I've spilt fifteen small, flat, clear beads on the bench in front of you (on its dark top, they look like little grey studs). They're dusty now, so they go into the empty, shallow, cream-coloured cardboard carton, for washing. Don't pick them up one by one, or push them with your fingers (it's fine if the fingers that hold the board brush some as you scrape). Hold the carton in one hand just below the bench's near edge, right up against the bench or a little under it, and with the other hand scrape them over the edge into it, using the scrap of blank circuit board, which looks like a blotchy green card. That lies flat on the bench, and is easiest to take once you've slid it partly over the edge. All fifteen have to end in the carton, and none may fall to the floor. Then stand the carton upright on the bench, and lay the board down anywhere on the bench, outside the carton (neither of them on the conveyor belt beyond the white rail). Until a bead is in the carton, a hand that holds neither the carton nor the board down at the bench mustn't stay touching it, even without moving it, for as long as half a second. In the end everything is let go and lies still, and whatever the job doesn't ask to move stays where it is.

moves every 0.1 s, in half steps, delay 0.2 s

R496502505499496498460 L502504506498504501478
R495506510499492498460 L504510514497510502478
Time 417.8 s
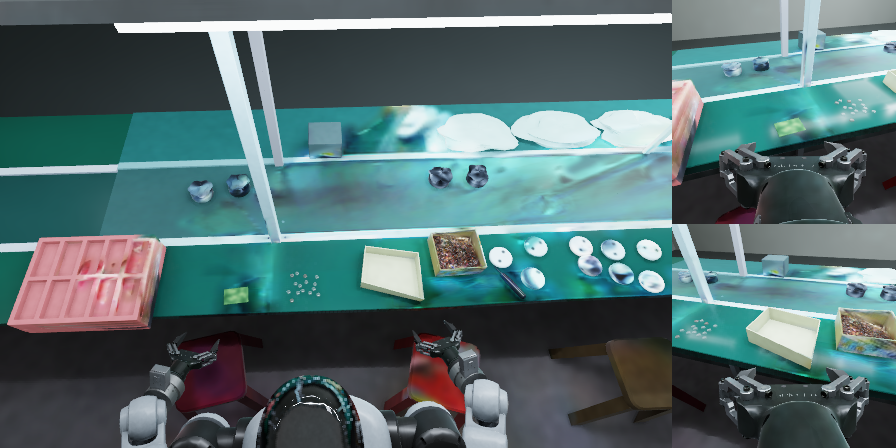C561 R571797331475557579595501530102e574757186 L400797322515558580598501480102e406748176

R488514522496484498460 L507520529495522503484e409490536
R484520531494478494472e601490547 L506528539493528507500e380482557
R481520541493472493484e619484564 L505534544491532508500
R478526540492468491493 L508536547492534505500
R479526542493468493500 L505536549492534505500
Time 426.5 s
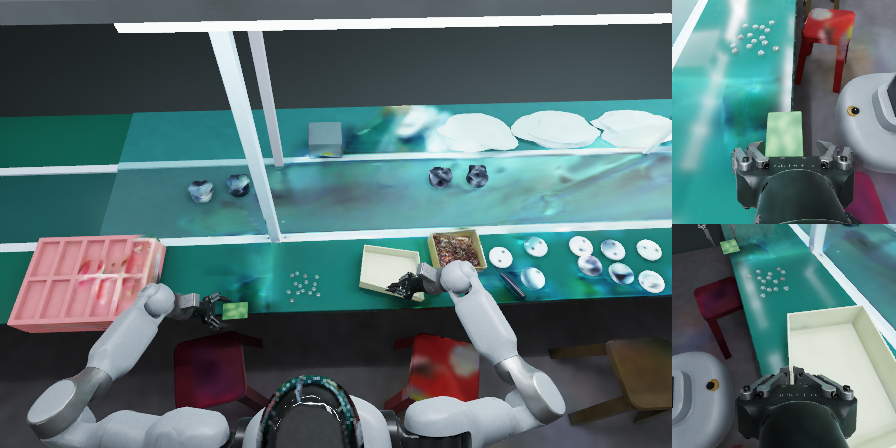C561 R543816365441579518529500596006e618753268 L410835348553582520511517402081e352729257

R457494459500496500495 L517492489536504501500
R455498455500494500495 L514496491535502504500
R453498456 L511496495537502502500
R454498454501496502495 L512498492536502501500
R455498455501494502495 L505500497536500501500
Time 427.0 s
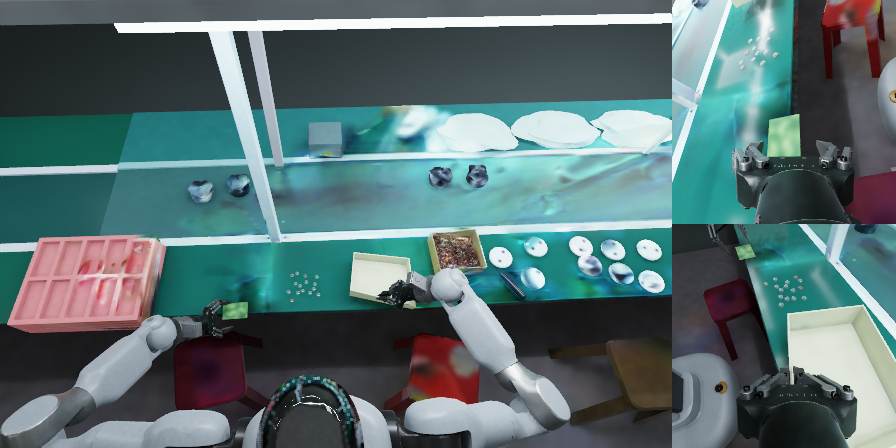C561 R533815355441579516526500596006e620752265 L412835347550572547508550414081e349719250

R458498456 L506500498536500501500
R455498455500496500495 L503500498534500502500
R453498452 L503502501537500502500
R452498455500494500495e502498496 L499504503537500502500
R452498455500494500495e502496499 L498506501535500504460
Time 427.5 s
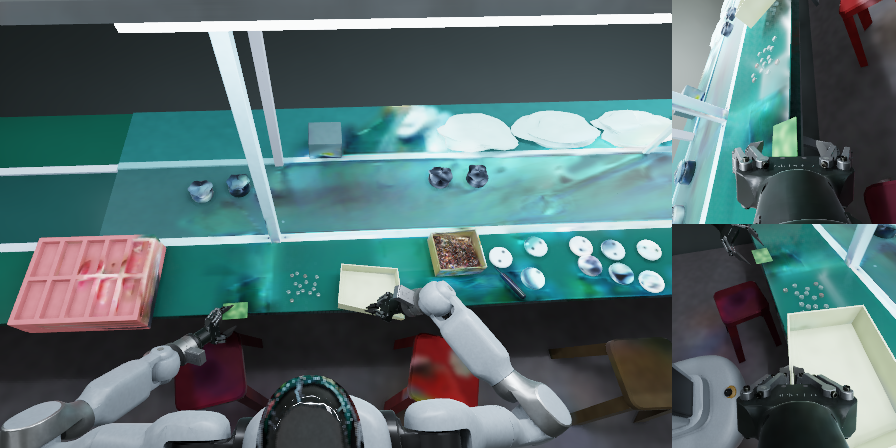C561 R523815344440579515524500597006e620753261 L412835347549553569506577436081e349720248

R455498455500494500495 L496504505535500504460
R454498454 L496502505537498502460e516562480
R453500452501496502495 L493502504537498502472e519570478
R451498453501494502495 L490502506537498502483
R454498454 L488502510537498505492
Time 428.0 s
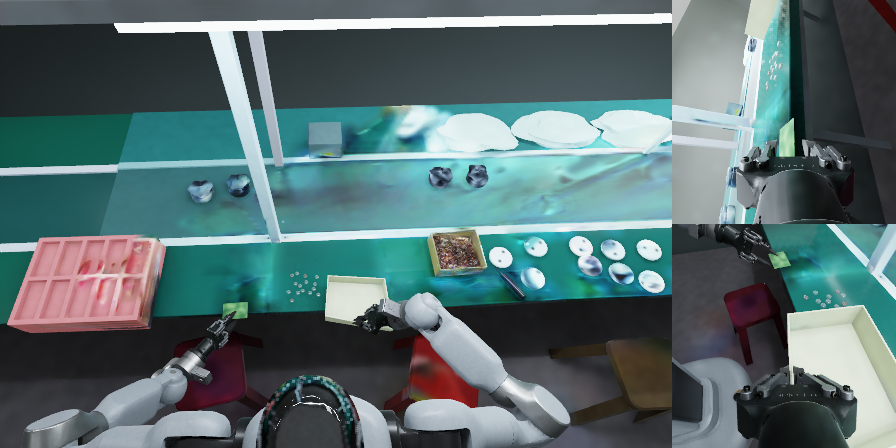C561 R511816333440579513520499598006e620753261 L413836347549526583504595468027e353736245

R452496455499496503495e506486517 L491504508537498505500
R453498452498494501495e523452544 L493504507537498502500
R459500455501494497495 L490504506528498503500
R460498456502494499495 L486504509521498503500
R460498452500494500495e506464551 L488496510513500501478
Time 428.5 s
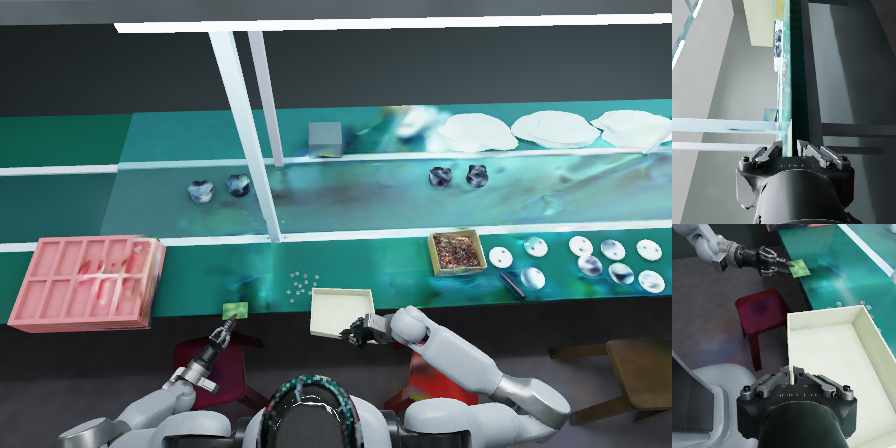C561 R500815322439578511517500598006e621748268 L413836347548502588501600497022e359750243

R457498454500494500495e502466558 L494498509503500501478
R459498455502492499495 L496494509500498500488
R457498454500494500495 L497498507
R454500454e483482563 L497486507
R455500455500494500495 L497476507
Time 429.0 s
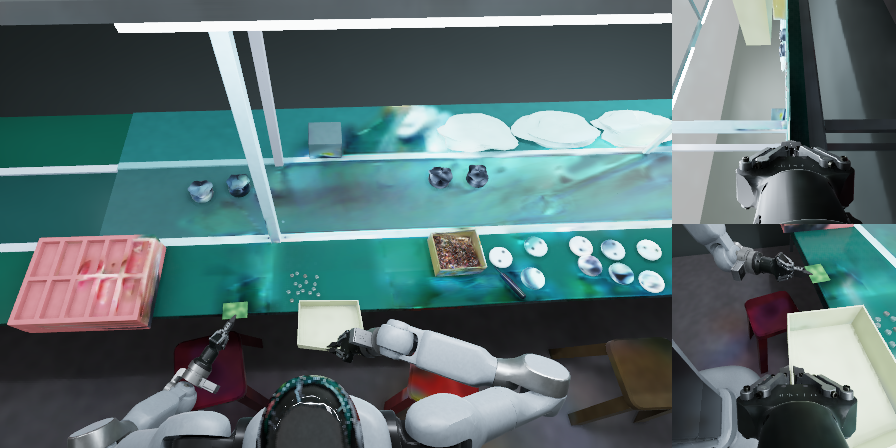C561 R491816313439578509515500599006e621742280 L413836348548500588501600500001e361752243

R460512464502492499495 L504460510499500498500
R465524475 L513454513494500499500
R474540486 L527460523489500498500
R478550495 L539468532482500495500e483466499
R480556498e475516528 L548472538478500495500
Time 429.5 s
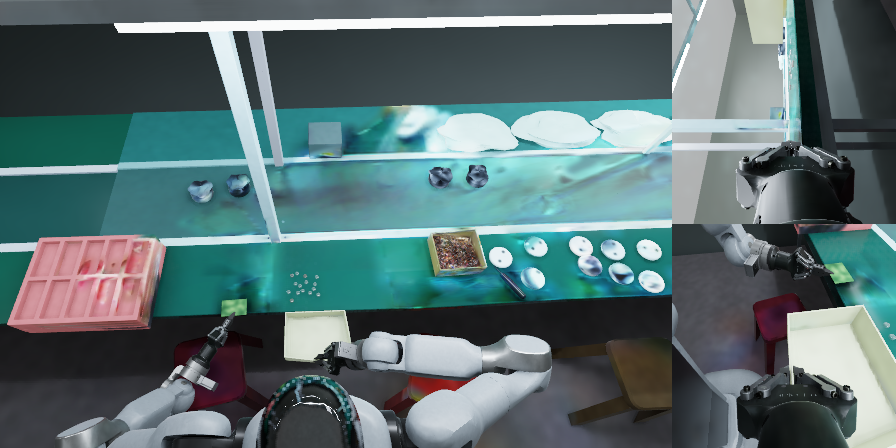C561 R481822306439579508512499599006e615743292 L415830351547507588500600491001e357745243

R478558500e473514532 L549472540478500495500
R481558500 L552474538478500495500
R479556501 L552472541478500495500
R478556500 L550472542478500495500
R478558500e469520522 L551472543478500495500
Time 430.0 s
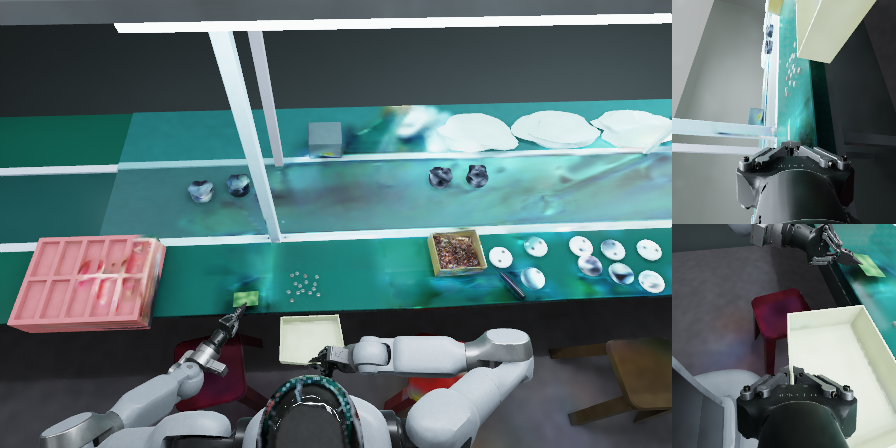C561 R477834306439579508512499599006e609748296 L425828358547525585503595470001e354740245

R480558498e468518525 L550474542479500497500
R481558500 L548472543479498497500
R482546509 L550474542476498496500
R486536516 L555472541478500495500
R490518530 L550472542478500495500
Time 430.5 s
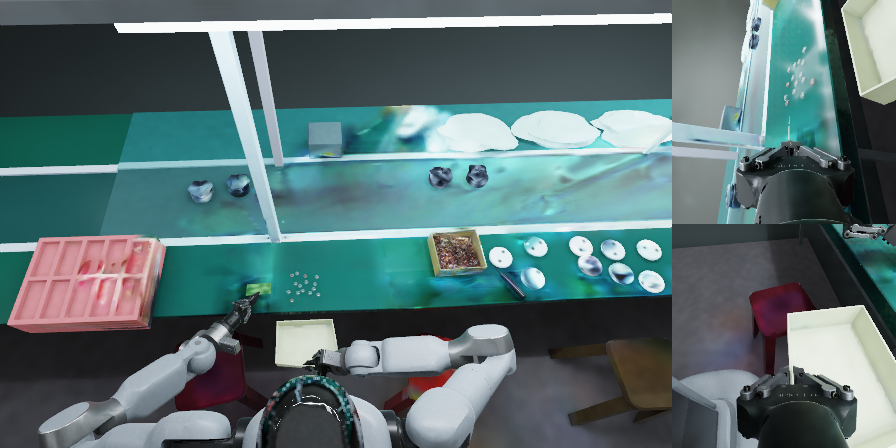C561 R472849307439579508512499599006e601753301 L437826367546546576505584446001e355741251

R494506539e487486525 L548474543478500495500
R494498539e489482528 L550474544478500495500e524544534
R497498528 L550476544478498495500e530548540
R498500511 L545476545478498495500
R498498504 L544476543477498498500
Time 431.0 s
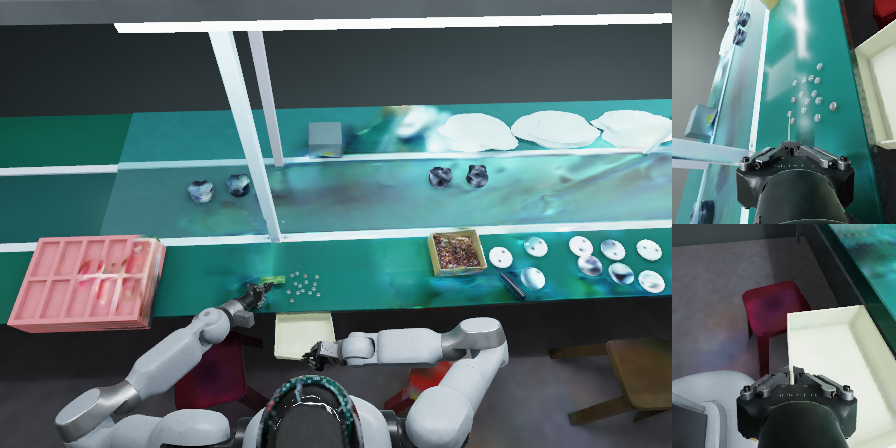C561 R471850315439579508512499599006e598753305 L449823376548561563508569428001e360749260

R496498498 L540478544479498497500
R496498498e494486516 L539482535482500497500
R496498498e493484519 L525488529486498500500
R496496500 L522494524489498498500
R497498499 L517502520492500498500
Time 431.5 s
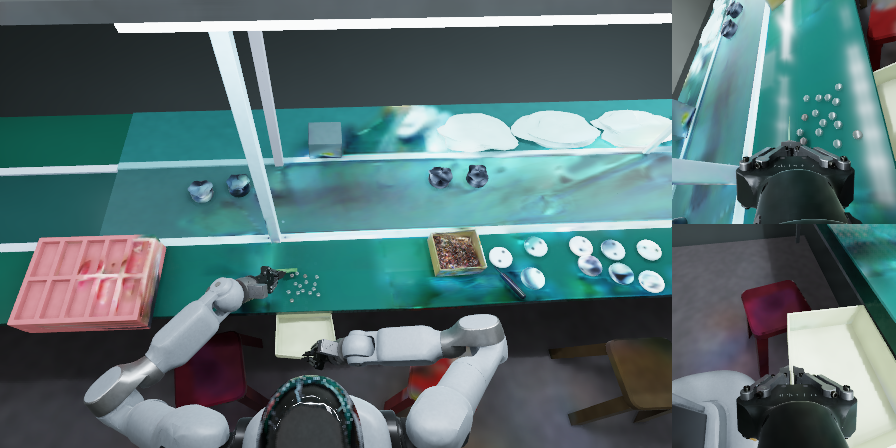C561 R471850315439579508512499599006e598752307 L458820383548571552509555417001e367755272

L512504516493500497500
L511502514494498499500
Re493484519 L506498510
Re493482519 L504498507
L500504504
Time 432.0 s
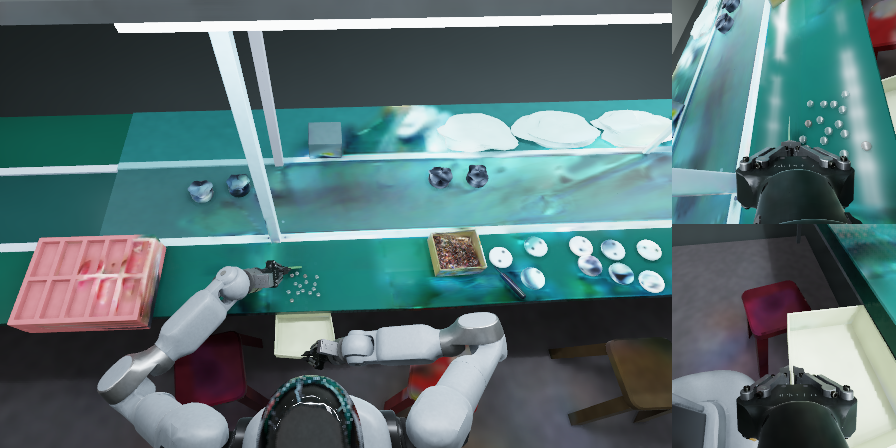C561 R470850315439579508512500599006e597751308 L461821386548573548510550414001e371757277

L503508505
L505510504
L504506502
Re494486513
Re496488512 L504496502
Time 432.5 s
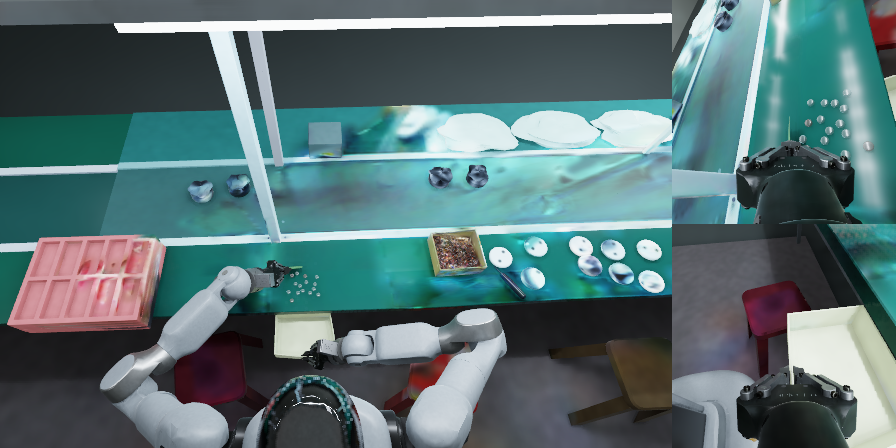C561 R471850315439579508511499599006e596749310 L461824386548573548510550414001e371758278

L504496502
L503496501
L501496502
hold
L503502501
L506508501
L503508501
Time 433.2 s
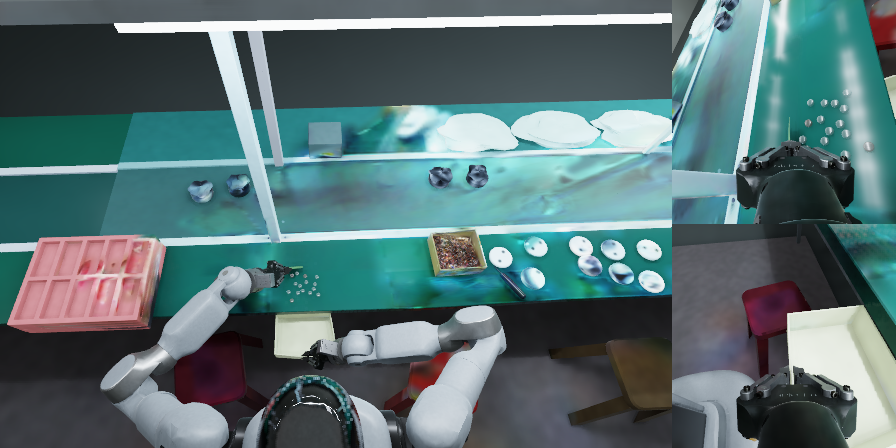C561 R471850315439579507511499599006e596748311 L461823386548573549510551414001e372758278

L502512499
L502512499
L502510499
L499510498
L497510499
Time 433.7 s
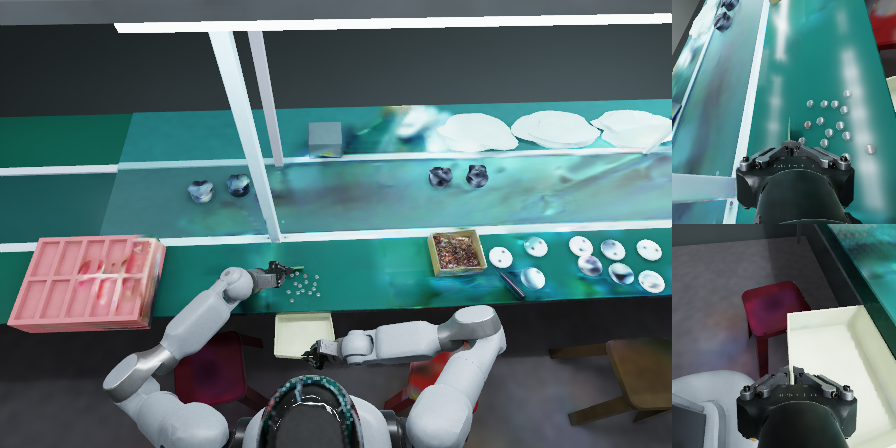C561 R471850315439579508511499599006e596748311 L462825386548573549510551414001e373759278

L499510498
L499510498
L499512498
L499514498
L500516496
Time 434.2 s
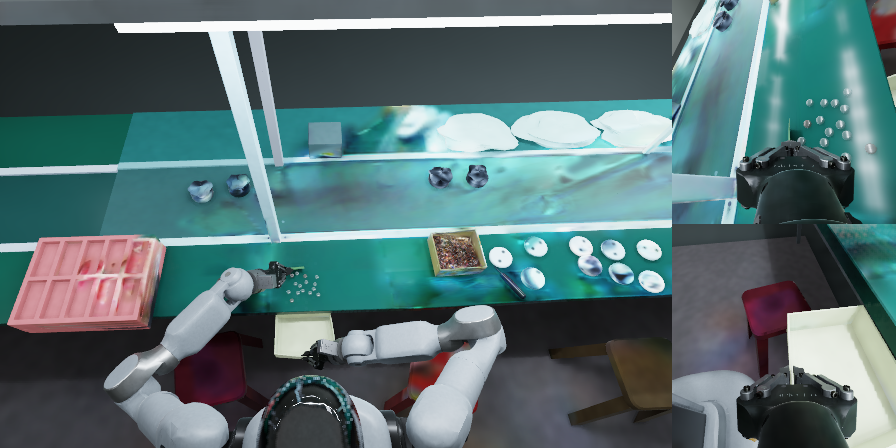C561 R471850315439579508511499599006e596748311 L462826387549572549510551415001e373759278

L500500500500500500500
L500500500
L497504499
L497504499
hold
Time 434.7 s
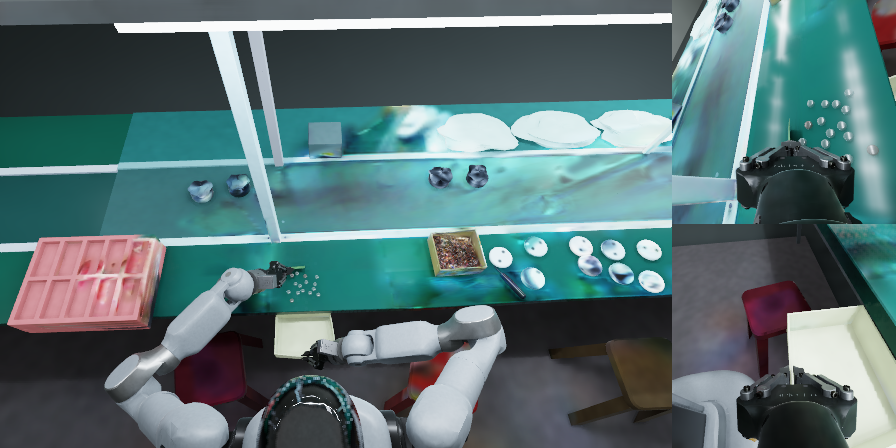C561 R471850315439579508511499599006e596748311 L463826387549572550510552415001e372759277

L497502495
L495504492497500502500
L496504472
L497504454
L503504441
L509502435
L509502433
L509502433
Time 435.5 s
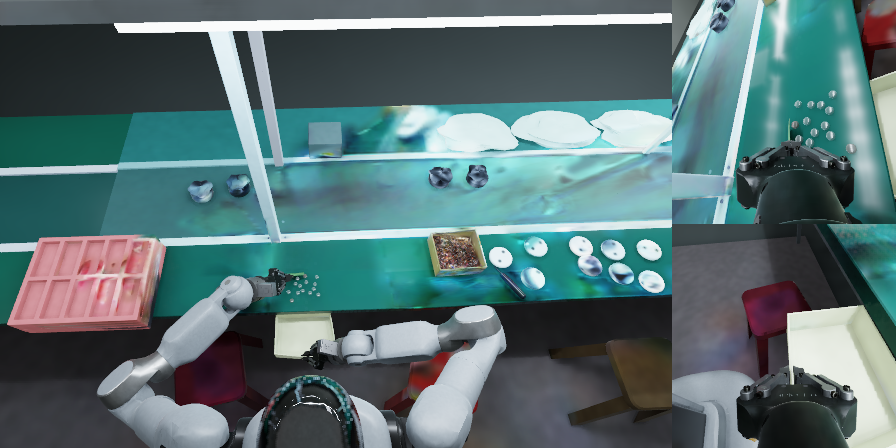C561 R471850315439579508511499599006e596748311 L462826377548573549510551415001e369758272

L509502435
L509502435e488498458
L508502434e488498458
L509502433
L508502434
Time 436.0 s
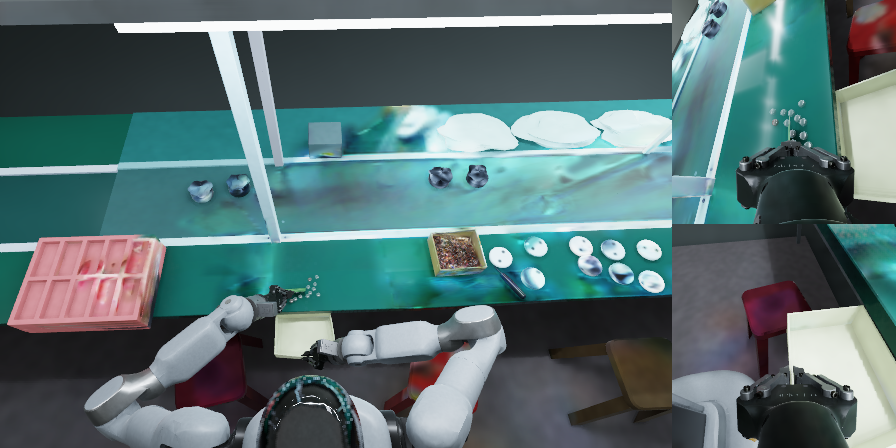C561 R471850315439579508511499599006e596748311 L464826362548573549510551415001e365756263

L508502434
L508502434
L508502434
L508488452
L507472470e494492483
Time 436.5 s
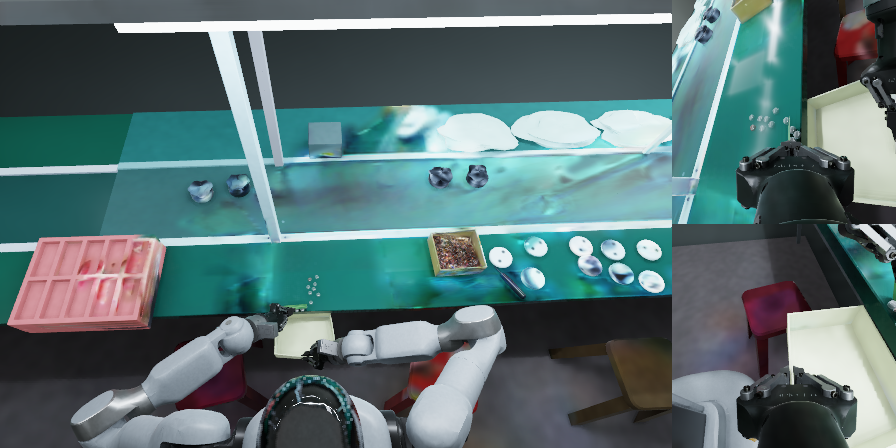C561 R471850315439579508511499599006e596748311 L466826347548573549510551415001e362754256

L509470506e506510501
L511476533500502500500
L513488554
L511498562500502500500
L513504558
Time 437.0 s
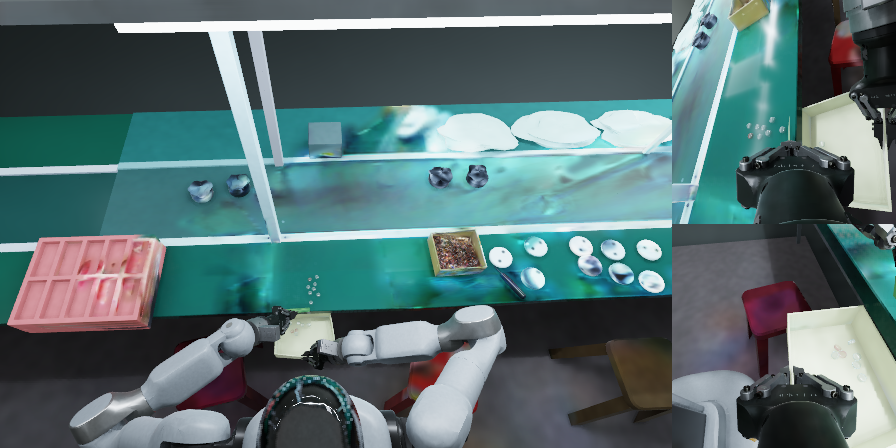C561 R471850315439579508511499599006e596748311 L469821349549573548509550414001e363755257

L511502562501502502500
L514502560e534532535
L513504561500502500500e536532534
L513502561
L507502564501500502500
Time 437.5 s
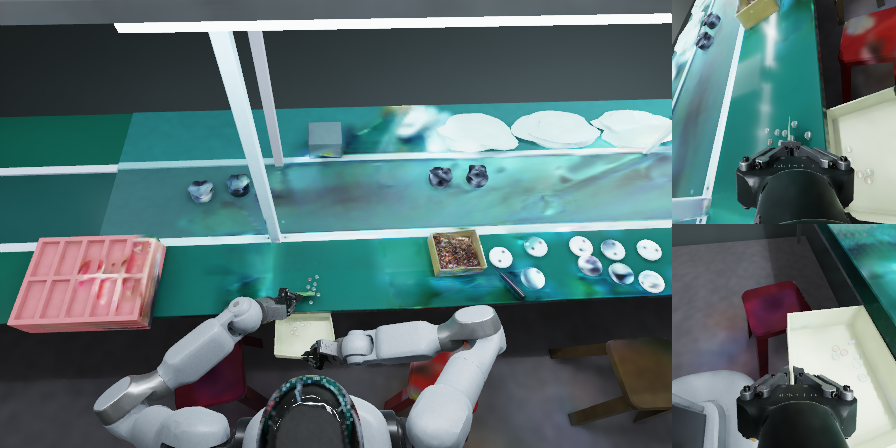C561 R471850315439579508511499599006e596748311 L474822363551573546506550413001e371762267

L513502561500502500500
L513504558
L511504562500502500500
L511504559
L508510550e535516530
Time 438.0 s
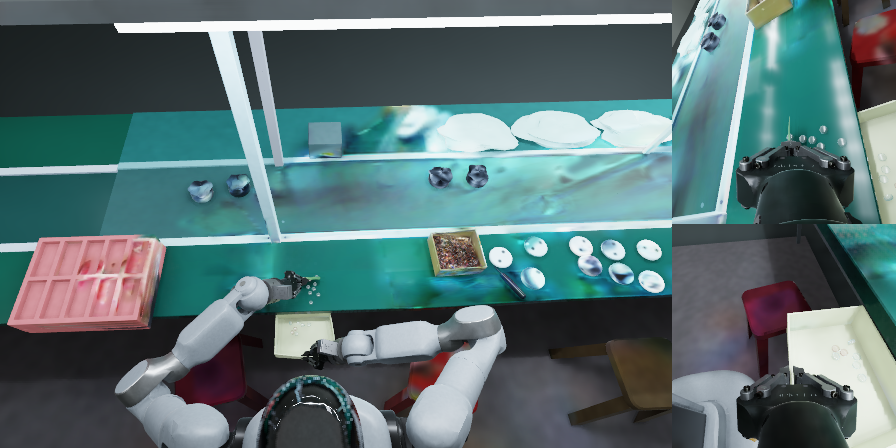C561 R471850315439579508511499599006e596748311 L478822378552573545505550414001e379766277

L506516539499502503500e533516522
L502524515
L497526499
L500520469
L502510447
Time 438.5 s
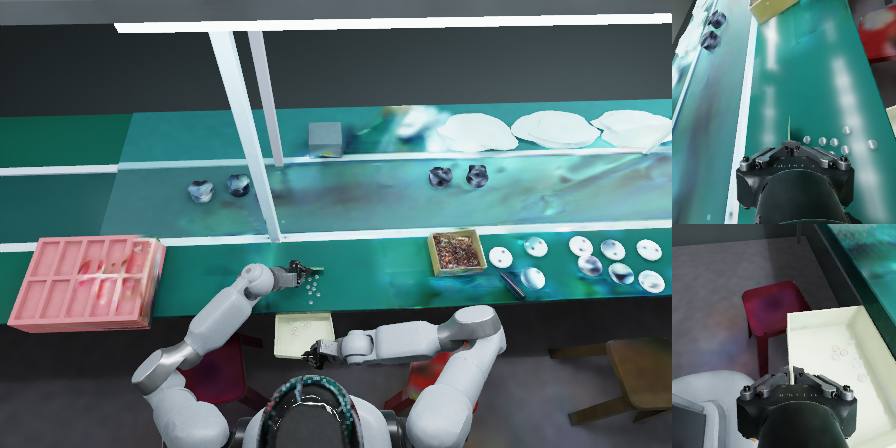C561 R471850315439579508511499599006e596748311 L480826385552573545503550414001e384769281

L501502435
L503502434
L503502434
L503502434e488508451
L503502434e489510450
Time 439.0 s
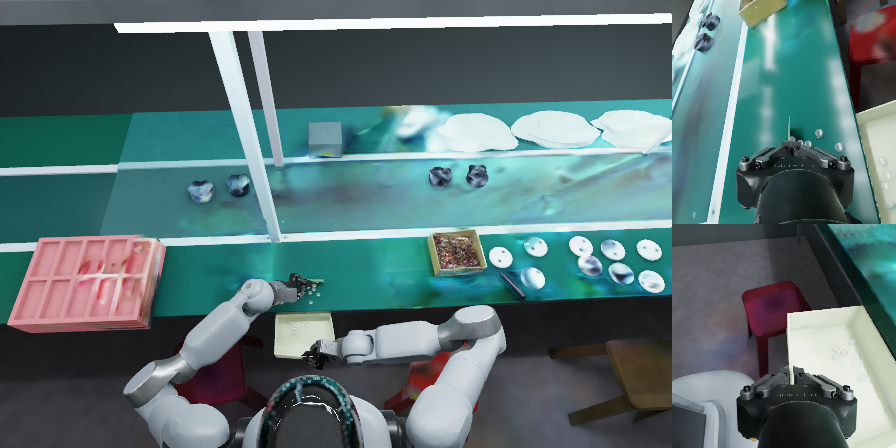C561 R471850315439579508511499599006e596748311 L480826370551573545504551414001e380769272

L505502433
L503502434
L502502437
L502502437
L503502441e493502452
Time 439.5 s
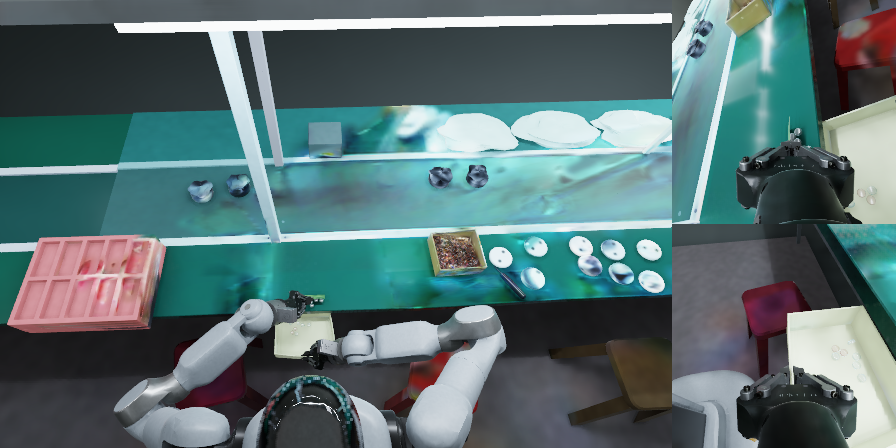C561 R471850315439579508511499599006e596748311 L481826355551573545504550414001e377770262

L501502457e500506460
L504496465
L502492470
L500492474
L498492482
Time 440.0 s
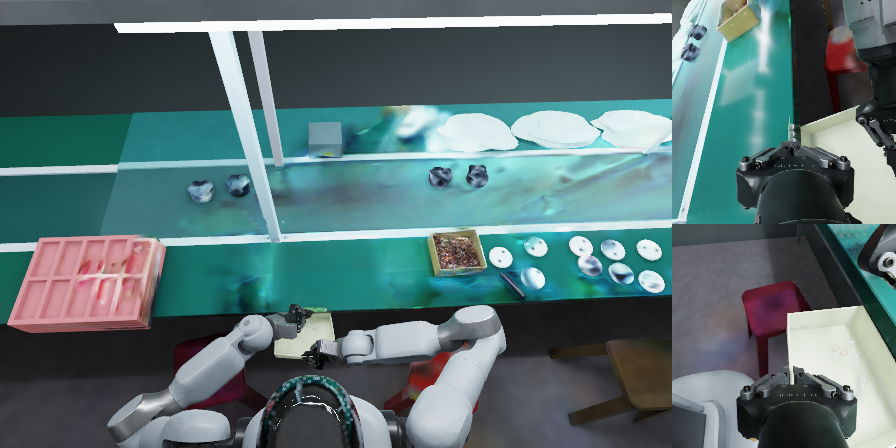C561 R471850315439579508511499599006e596748311 L482826346552573544503550413001e375770255

L497480492e505506482
L497468502e509510487
L502476503
L501492502
hold
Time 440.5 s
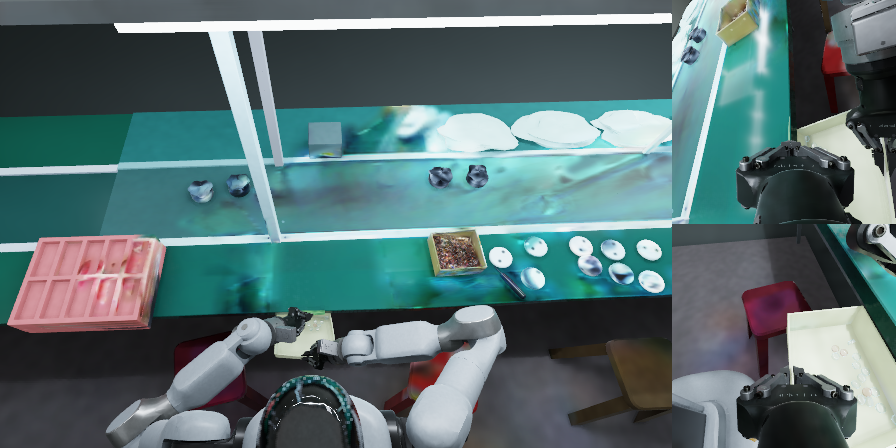C561 R471850315439579508511499599006e596748311 L482822344551573544503550413001e375770253

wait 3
R501500487 L488498503
R501500476 L478500510
R504494457 L459502517503500501500
R506488449 L446504523e486486474
R501462461 L440506524503498501500e486488474
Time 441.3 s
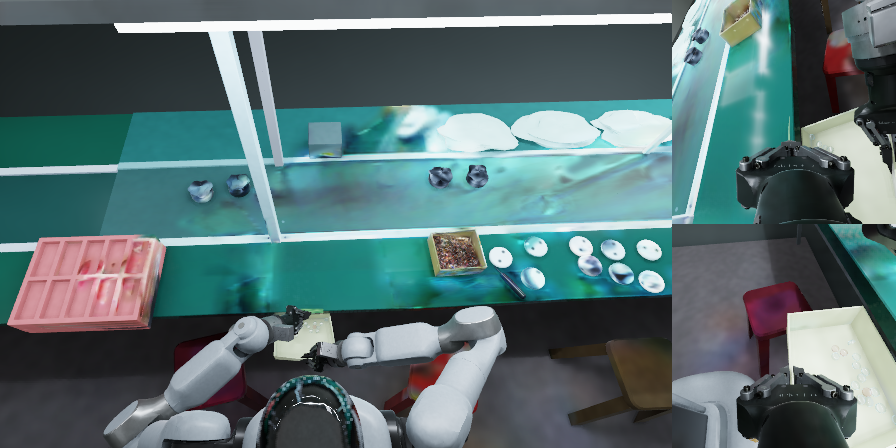C561 R470850311439579508512499599006e597748310 L478821346552573545503551414001e374769251

R500438478 L444504524
R498444497 L460504516
R498442501 L463502516
R501434502e512458516 L462504515503500501500
R498430504e508452521 L459504517
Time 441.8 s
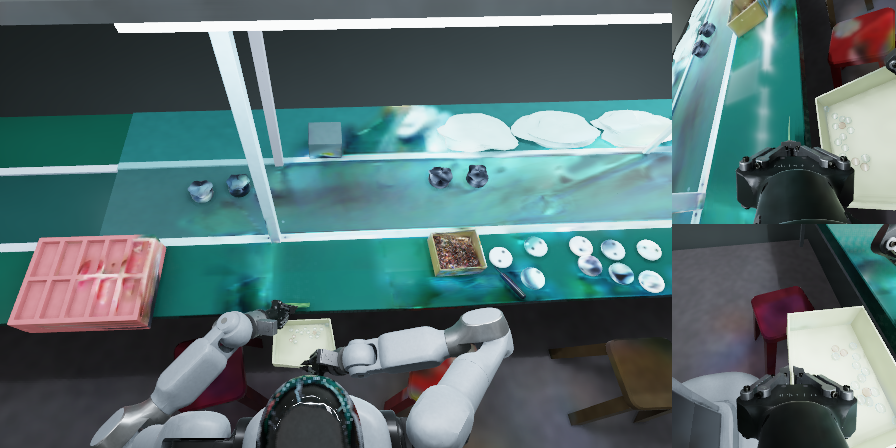C561 R471839305439579507511500599006e600744309 L467821350552572546504552414001e370765248

R500432504 L456504516
R503430505 L452502521
R498442508 L458504520
R497458521e500450522 L457504518503498501500e494490490
R502466532e497440528 L448504519e490488488
